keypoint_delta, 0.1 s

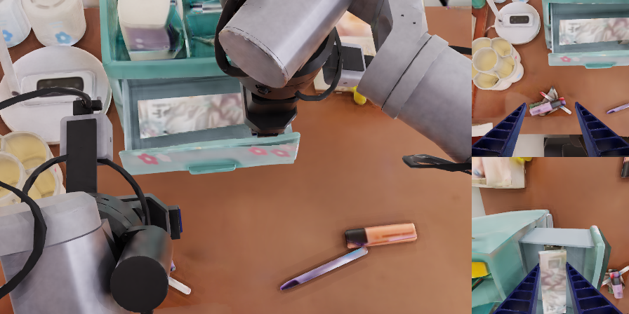R 22 681 401, -3 97 26, 10 26 -96, 38. L -125 648 248, -5 83 55, 99 -1 10, 71. Camera 859, 0 90 44, 100 0 0

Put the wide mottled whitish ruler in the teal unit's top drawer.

R502500501498497513501504485 L500500500504500500496500500
